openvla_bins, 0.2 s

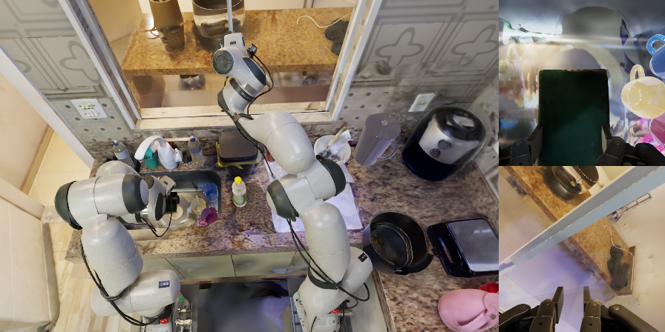R -2 -435 1137, 22 -37 90, 60 -68 -42, 27. L -406 193 1387, -2 36 93, 99 -10 6, 65. Camera 1456, -1 -54 -84

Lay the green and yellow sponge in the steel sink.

124 128 128 128 128 128 74 115 132 138 128 126 126 71
